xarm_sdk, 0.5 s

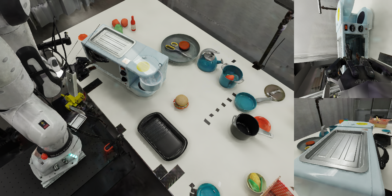R 333 229 188, 95 -1 -30, -30 -3 -95, 36. Camera 78 -449 971, 35 38 -86, 74 -68 0
arm.set_servo_cartesian([333.4, 228.7, 187.6, -107.3, -1.6, -90.1])
arm.set_gripper_position(351)

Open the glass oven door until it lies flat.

arm.set_servo_cartesian([362.5, 257.2, 185.4, -109.9, -3.1, -87.4])
